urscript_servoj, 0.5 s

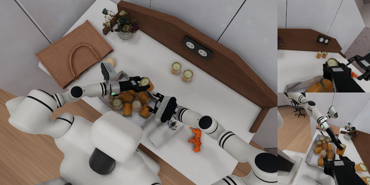R joints 70 70 6 96 -28 13 -95, 287 20 181, 4 69 -72, 97 15 20, 57. L joints 17 -101 122 102 -96 -14 52, 345 106 164, 74 -56 -38, -41 -82 41, 51. Camera 76 -66 1118, 22 17 -96, 59 -81 -1
servoj([1.2228, 1.2179, 0.1055, 1.6704, -0.4808, 0.2296, -1.6560]) # right
rq_move(21) # right
servoj([0.2888, -1.7626, 2.1348, 1.7797, -1.6774, -0.2365, 0.9097]) # left
rq_move(43) # left

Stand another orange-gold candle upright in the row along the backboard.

servoj([1.3724, 1.3240, 0.0309, 1.5243, -0.4825, 0.3564, -1.5930]) # right
rq_move(24) # right
servoj([0.1184, -1.8824, 1.9845, 1.7150, -1.0164, -0.3885, 0.3837]) # left
rq_move(101) # left
